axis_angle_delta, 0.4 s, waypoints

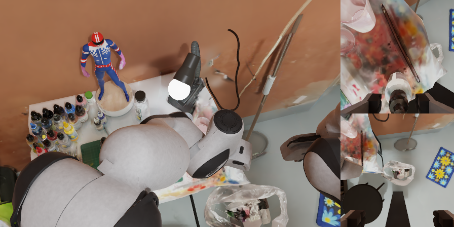R 332 -310 283, 0 0 -100, 0 -100 0, 75. L 418 -102 74, 1 -1 -100, -42 -91 0, 39. Camera 104 76 1020, 46 -6 -88, -13 -99 0

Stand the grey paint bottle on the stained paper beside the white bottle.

right gripper: 7.7
left position: 0.0 1.3 3.6; rotation: -0.07 -0.33 -0.94 0.5; gripper: 3.8
